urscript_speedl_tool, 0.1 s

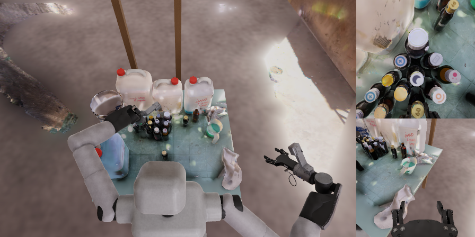R 479 998 352, -43 58 69, 85 2 52, 70. L -202 1185 595, 18 97 14, 66 -1 -75, 28. Camera 1298, -1 87 49, 100 1 0

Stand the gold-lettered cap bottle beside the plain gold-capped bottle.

speedl(in_tool([0.000, 0.000, 0.000, 0.00, 0.00, 0.00]), a=5) # right
rq_move(0) # right
speedl(in_tool([-0.012, 0.012, -0.065, 0.00, 0.00, 0.00]), a=5) # left
rq_move(255) # left
